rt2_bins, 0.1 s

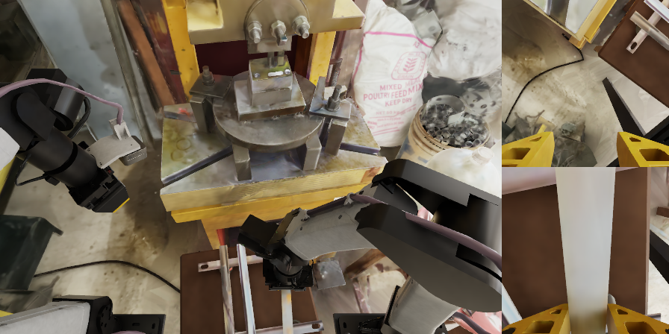R 114 -83 646, -4 -3 -100, -2 -100 3, 21. L 213 244 896, 14 -14 -98, -71 -70 0, 39. Camera -59 -19 1347, 58 2 -81, 0 -100 -2

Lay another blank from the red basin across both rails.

0 126 132 126 130 127 132 255 128 128 128 128 128 128 146
